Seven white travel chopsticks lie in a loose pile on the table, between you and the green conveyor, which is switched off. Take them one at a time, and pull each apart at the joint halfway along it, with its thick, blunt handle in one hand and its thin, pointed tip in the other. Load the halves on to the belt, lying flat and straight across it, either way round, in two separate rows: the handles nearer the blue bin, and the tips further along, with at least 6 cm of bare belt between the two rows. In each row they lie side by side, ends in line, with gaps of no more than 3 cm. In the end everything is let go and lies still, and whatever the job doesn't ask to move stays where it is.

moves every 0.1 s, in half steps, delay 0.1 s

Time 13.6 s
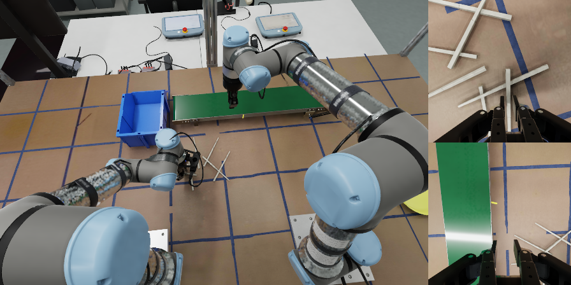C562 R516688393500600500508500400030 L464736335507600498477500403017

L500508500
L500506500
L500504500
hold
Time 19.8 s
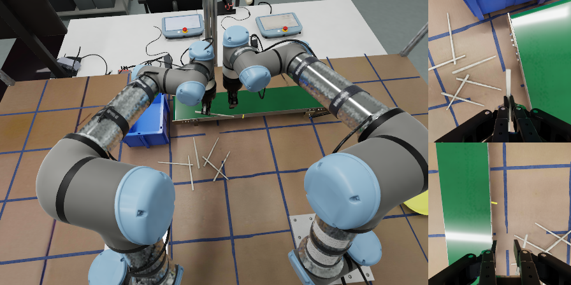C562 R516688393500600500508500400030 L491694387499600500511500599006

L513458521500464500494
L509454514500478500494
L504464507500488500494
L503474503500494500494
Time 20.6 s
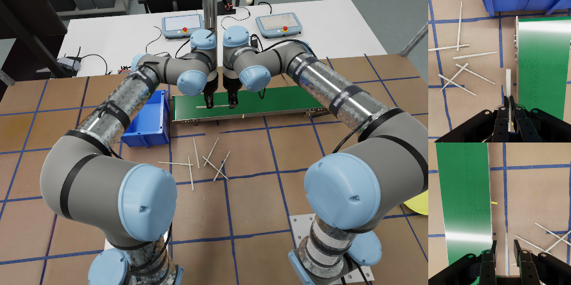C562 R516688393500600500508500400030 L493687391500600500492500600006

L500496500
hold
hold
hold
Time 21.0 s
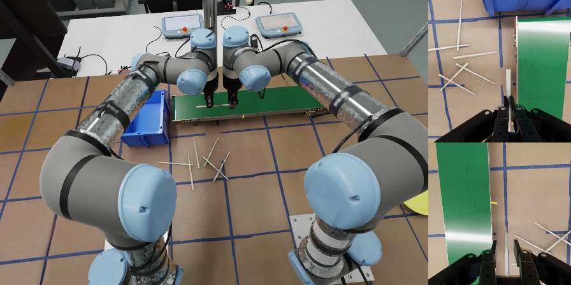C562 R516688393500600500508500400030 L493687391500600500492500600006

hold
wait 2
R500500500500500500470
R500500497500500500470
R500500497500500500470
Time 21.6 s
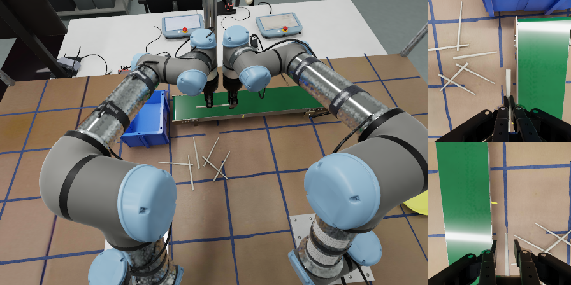C562 R516688393500600500508500400030 L493687391500600500492500600006

hold
R501500499500500500482
hold
hold
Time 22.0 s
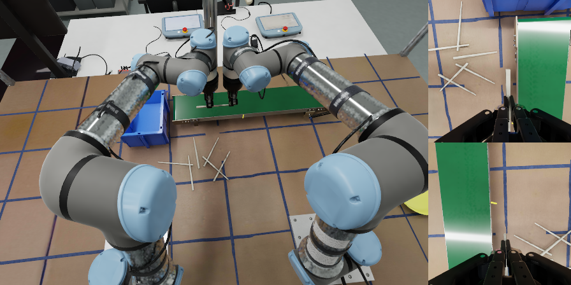C562 R516688393500600500508500400004 L493687391500600500492500600006

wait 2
R504500501 L497500500
R506500500 L494500500
R507500501 L493500499
R507500501 L492500500
R509500503 L490500499
R509500503 L490498499
R510500501 L490498499
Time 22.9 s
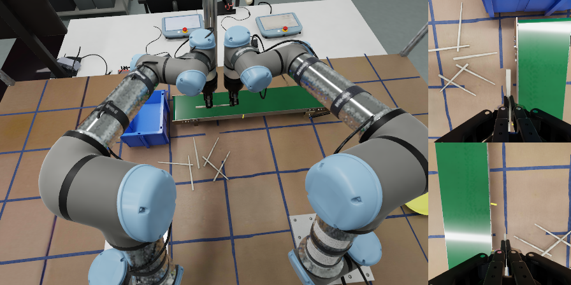C562 R517688393500600500508500400004 L492687390500600500492500600006

R510500501 L492498500
R510500501 L492498500
R507500501 L492498500
R507500501 L493498502
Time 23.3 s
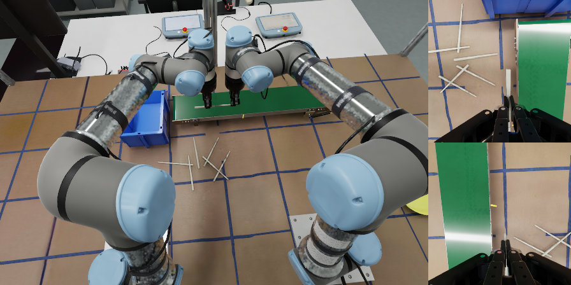C562 R518688393500600500508500400004 L491687390500600500492500600006

R504500501 L494498500
L496498501
hold
hold
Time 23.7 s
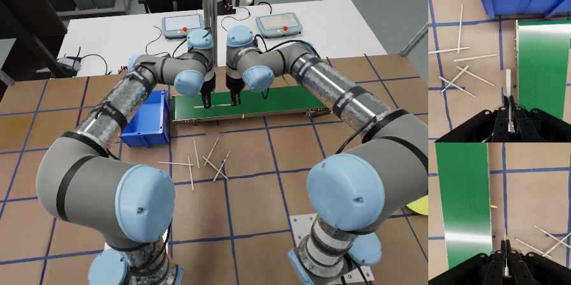C562 R519688393500600500508500400004 L490687390500600500492500600006

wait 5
R503508508500488500497 L496508504500512500494
R506516517500476500497 L490514510500522500494
R509522525500468500497 L488520516500532500494
R512528531500460500497 L483528520500540500494
R513530535500456500497 L482532522497544500494
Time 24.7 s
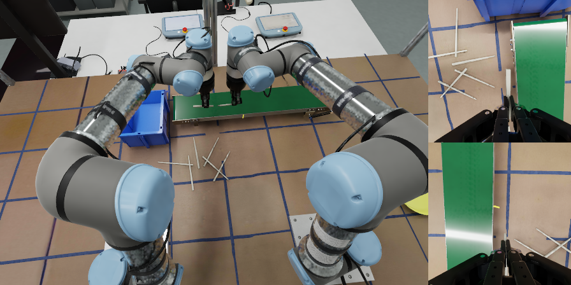C562 R520689395500600500518500402004 L489688392500600501501499600006

R513530535500456500497 L482532522497544500494
R513530538500454500497 L481532523497546500494
R513530538500454500497 L482530524500546500494
R513530538500454500497 L482530524500546500494
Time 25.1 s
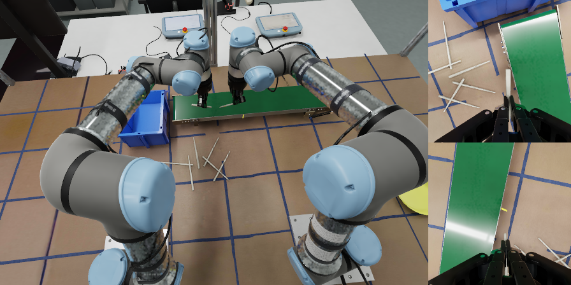C562 R521693400500600500536500407004 L487691394500600500520500598006

R513530538500452500497 L482532524500546500494
R513530538500452500497 L481532526500548500494
R512528537500454500497 L481532526500546500494
R513530538500454500497 L481532526500546500494
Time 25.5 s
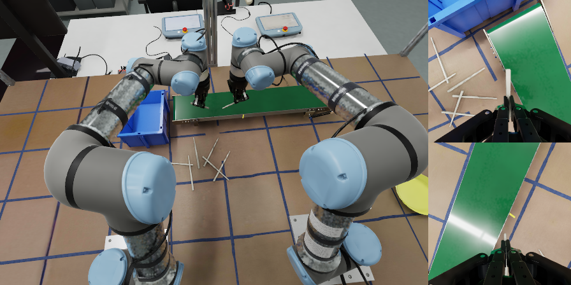C562 R523696404500600500554500416004 L484695397500600500538500592006

R513530538500452500497 L479532524500548500494
R513530538500454500497 L481530523500546500494
R513530538500452500497 L479530524500546500494
R513530538500452500497 L479530524500546500494
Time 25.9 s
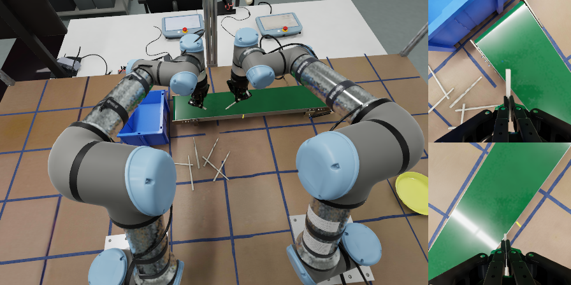C562 R525700408500600500569500428004 L482698400500600500556500583006

R513530535500454500497 L481530526500546500494
R513530538500454500497 L481532526500546500494
R513530538500454500497 L481532526500548500494
R513530538500454500497 L482532524500546500494
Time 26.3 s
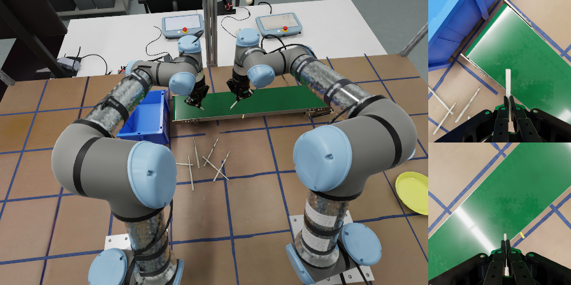C562 R526703412500600500582500443004 L480702402500600500570500571006

R513530538500452500497 L481532523500548500494
R513530538500452500497 L481532523500548500494
R515530536500454500497 L481530523500546500494
R513530538500454500497 L481530526499546501494
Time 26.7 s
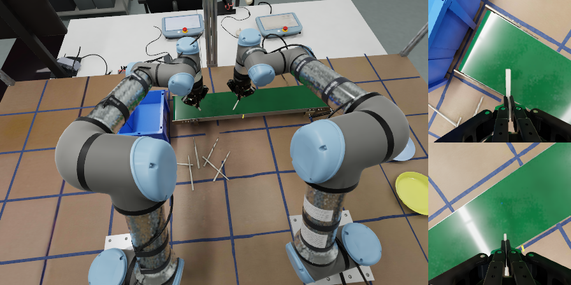C562 R528706416500600500591500457004 L478705405500600500582500558006

R515530536500454500497 L481530526499546501494
R513528535500456500497 L482530524499544501494
R509522528500464500497 L485524519500534500494
R509522525500466500497 L486524517500532500494
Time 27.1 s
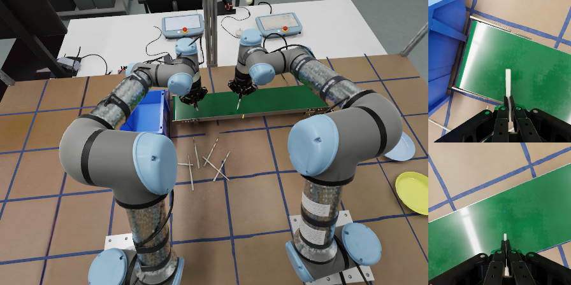C562 R530709420500600500597500475004 L475708408500600500591500541006

R509520525500470500497 L488522516500530500494
R509520525500470500497 L488522516500530500494
R508520524500472500497 L488520516500530500494
R507518521500474500497 L489518514500526500494
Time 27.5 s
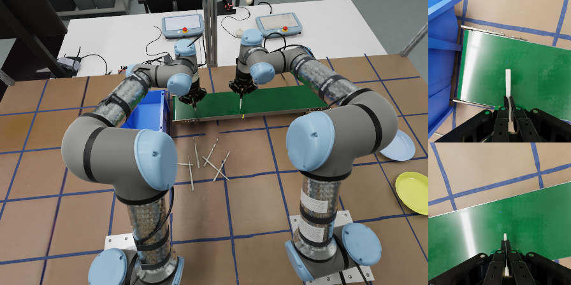C562 R531712423500600500599500488004 L474710409500600500596500529006

R506516520500476500497 L490518513500524500494
R506516517500480500497 L492518511500520500494
R505516515500482500497 L493518510500518500494
R505516515500484500497 L493518510500516500494
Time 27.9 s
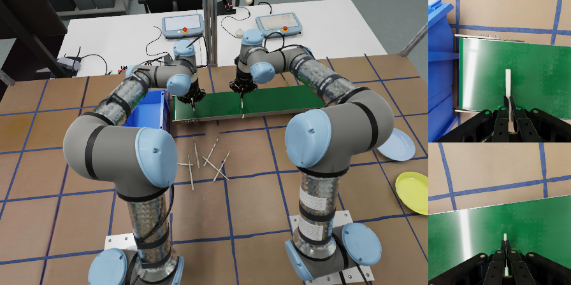C562 R532713426500600500600500499004 L472712411500600500598500519006

R504514513500486500497 L495516509500514500494
R503514511500486500497 L495516509500514500494
R502512510500488500497 L496512507500512500494
R502512507500492500497 L497512506500508500494
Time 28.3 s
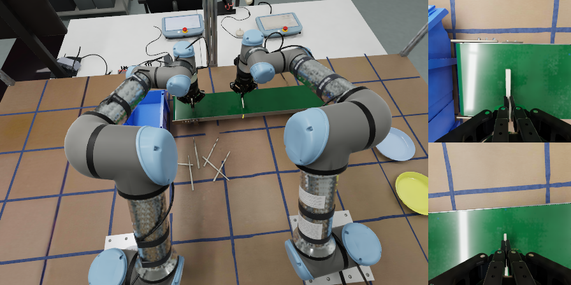C562 R532715427500600500600500506004 L472714412500600501599500512006

R500512506 L499512504
R501512504 L499512504
R500510503 L499512501
R500510503 L499514501
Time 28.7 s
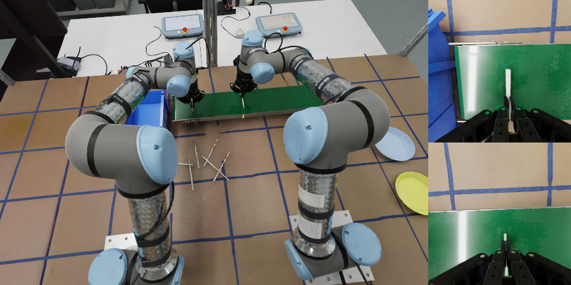C562 R532716428500600500600500508004 L471715412500600501599500510006

R501512501 L500514500
R500512500 L500514500
R500512500 L500514500497502500494
R500512500499498499497 L500514500
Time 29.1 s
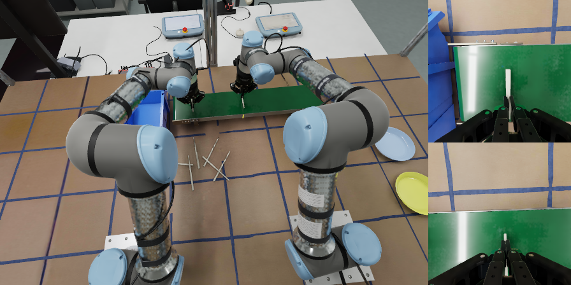C562 R532717428500600500600500508004 L471716413500600501599500510006

R500512500 L500514500
R500512500 L500512500
R500512500 L500512500
R500510500 L500512500
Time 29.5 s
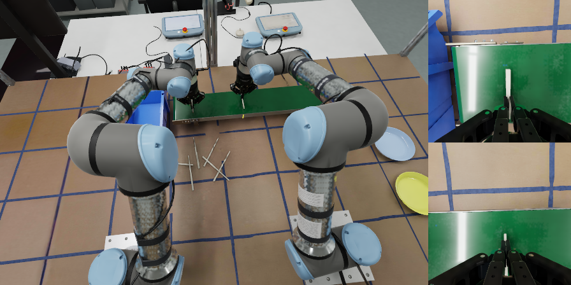C562 R533718428500600500600500508004 L471717412500600500600500509006

R500508500 L500510500
R500506500 L500508500
R500506500 L500508500
R499506499 L500506500
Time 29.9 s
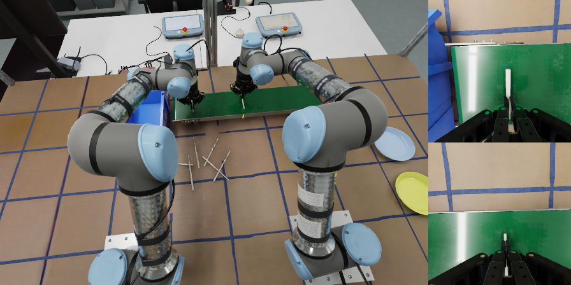C562 R533719428500600500600500509004 L471718413500600500600500509006

R499506499 L500506500
hold
hold
hold
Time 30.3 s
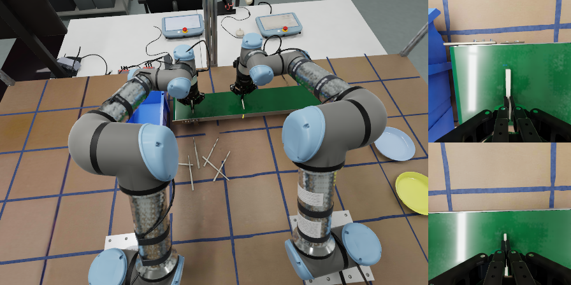C562 R532719428500600500600500509004 L471718412500600500600500509006

hold
hold
hold
R501498501500500500514 L500498500500500500514
R501498501500500500511 L500498500500500500510
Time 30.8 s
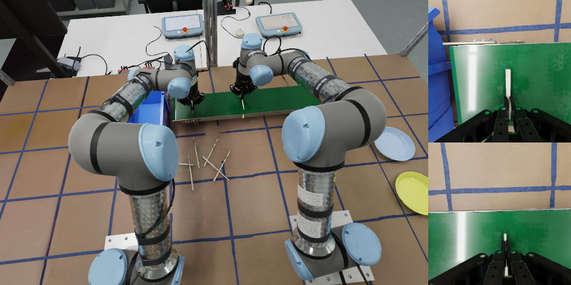C562 R532720428500600500600500509004 L471719412500600500600500509006

R501498501500500500511 L500498500500500500510
R501498501500500500511 L500498500500500500510
R501482499 L500482497500498500507
R500466497500504500500 L501466496
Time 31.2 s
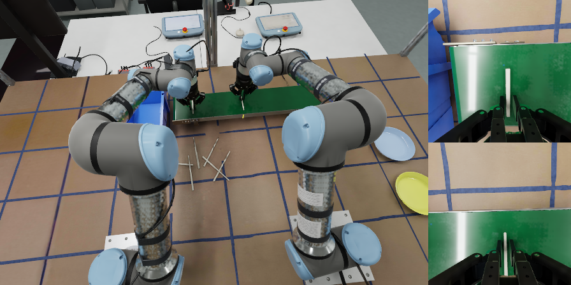C562 R532720428500600500600500509015 L471718413500600500600500509017

R497452486500520500500 L500456480500480500500
R492442473501536501500 L501450467501464501500
R489440462501552501500 L500452453501448501500
R486442454501560501500 L502456443500440500500
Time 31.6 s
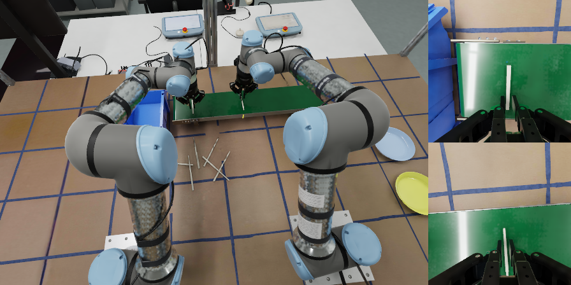C562 R532714426500600500600500499015 L471713410500600500598500518016

R485446447500566500500 L503458439500434500500
R485446447500568500500 L503460436500432500500
R485446444500568500500 L503460436500432500500
R485448444500568500500 L502460435500432500500
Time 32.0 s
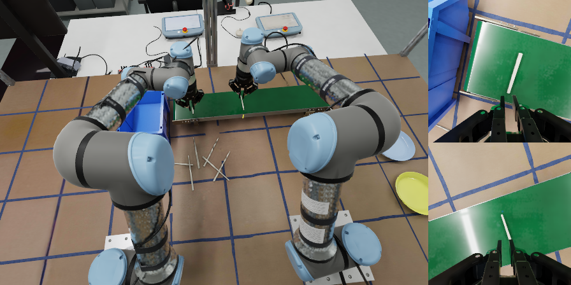C562 R531709421500600500597500476015 L471709404500600500591500541016

R485448444500568500500 L502462435500432500500
R485448444500568500500 L503462433500432500500
R485448447500570500500 L503462433500432500500
R485446447500570500500 L503462433500432500500
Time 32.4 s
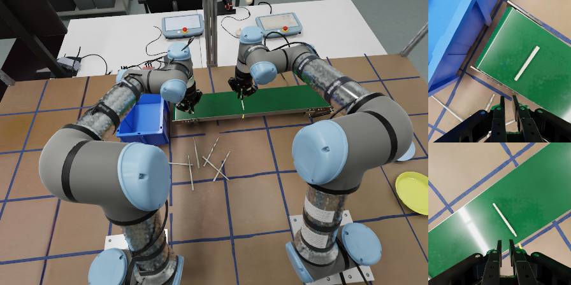C562 R529702414500600500584500446015 L471704396500600500573500568016

R486446445500570500500 L503460433500430500500
R485446444500570500500 L502460435500430500500
R485448444500568500500 L502460435500430500500
R485448444500568500500 L502462435500432500500
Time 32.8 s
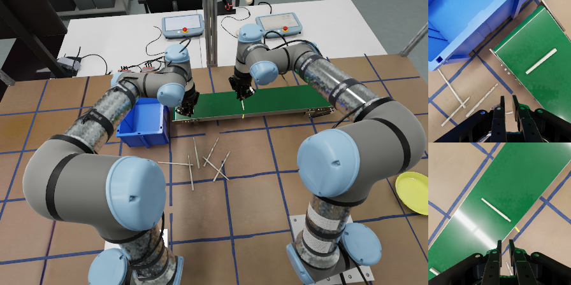C562 R527696408500600500568500427015 L471699389500600500554500584016

R485448444500568500500 L503462433500432500500
R486448445500568500500 L503462433500432500500
R486448445500570500500 L503462433500432500500
R486448445500570500500 L502462435500430500500
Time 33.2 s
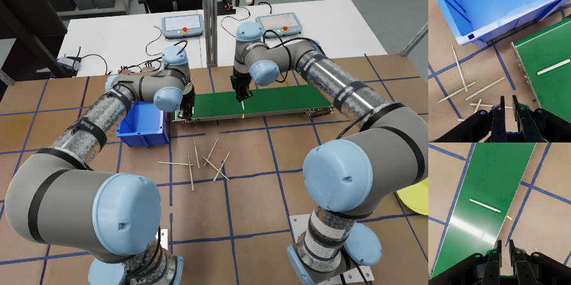C562 R525689401500600500541500409015 L471694381500600500524500597016

R486450448500566500500 L503464439500434500500
R486454451500560500500 L502468443500440500500
R491466463500544500500 L502476458500456500500
R494478475500528500500 L502484472500472500500
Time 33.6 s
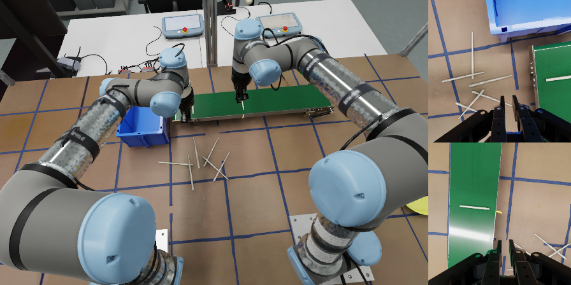C562 R524684395500600500516500401015 L471690374500600500498500600016

R495486485500516500500 L502492483500484500500
R497492492500508500500 L503496489500492500500
R499496496 L501500493
R500498497 L503500494
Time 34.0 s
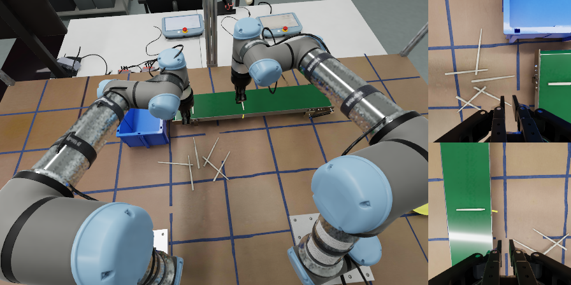C562 R523682394500600500509500400015 L471689373500600500491500600016

L501500496
hold
hold
hold
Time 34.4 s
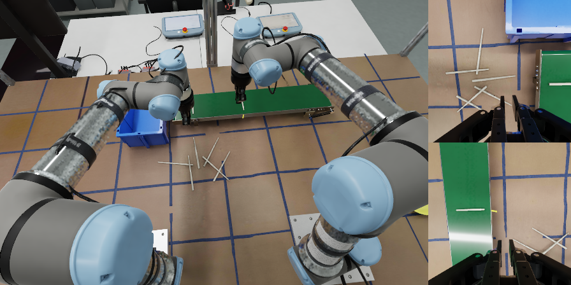C562 R523682393500600500509500400015 L471689372500600500491500600016

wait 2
L500502500
L501508499500494500500
L501514493500488500500
L503524486500478500500
L505534477500468500500
L506542470500460500500
L506550462501450501500
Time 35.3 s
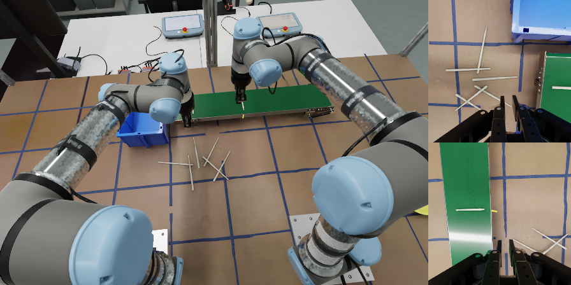C562 R523682393500600500509500400015 L472692370500600500481500598016

L508558455501442501500
L507566446501436501500
L507572440503430500500
L506576433503424500500
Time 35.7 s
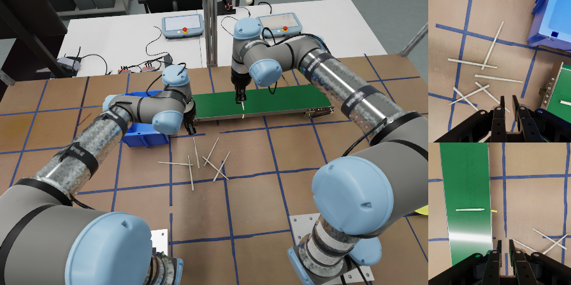C562 R523682393500600500509500400015 L473699364499600500458500591016

L506578428503420500500
L506580422503418500500
L503580416503416500500
L501580412503414500500
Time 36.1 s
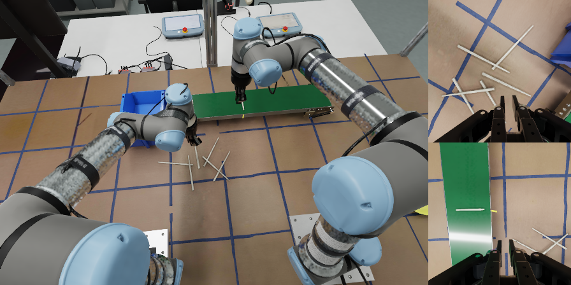C562 R523682393500600500509500400015 L473709355499600501431499572016

L501578409504414499500
L500576408504414499500
L498572407504414499500
L497568408504418499500
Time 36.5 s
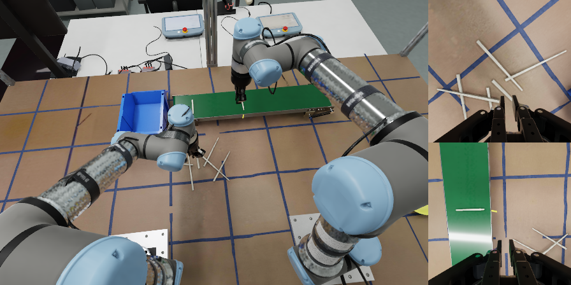C562 R523682393500600500509500400015 L473718344499600502410498544016

L495564410504420499500
L494560414503426497500
L493554418503432497500
L493548424503438497500
